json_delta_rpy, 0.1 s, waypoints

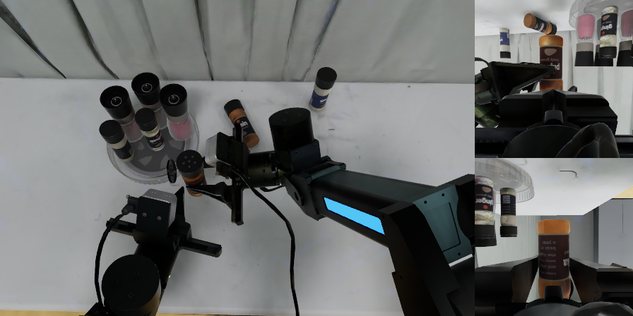R 387 84 150, -2 96 -27, -100 -2 1, 37. L 344 99 181, 95 -21 -21, 21 98 -1, 0. Camera 149 1 719, 44 2 -90, 3 -100 -1

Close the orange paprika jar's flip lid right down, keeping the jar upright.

{"right": {"position": {"x": -0.7, "y": 0.4, "z": 0.3}, "rotation": {"roll": 0.0, "pitch": 0.0, "yaw": 0.1}, "grip": 0.22}, "left": {"position": {"x": 18.0, "y": 12.9, "z": 1.6}, "rotation": {"roll": 0.0, "pitch": 0.0, "yaw": -1.0}}}
